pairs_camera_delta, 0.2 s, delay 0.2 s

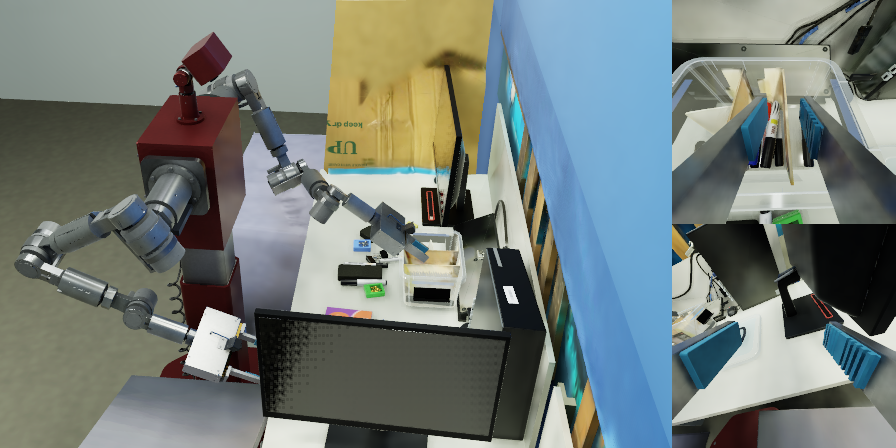R -159 309 1587, 93 35 13, -22 78 -58, 74. L 239 79 1958, 80 55 26, -10 54 -84, 29. Camera 1314, 0 -83 -56

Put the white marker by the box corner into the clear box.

R: rotation rx=+0.0 ry=+0.1 rz=+0.0 | L: position x=-80 y=-53 z=+58 rotation rx=+0.5 ry=-8.2 rz=-10.1 grip=+1
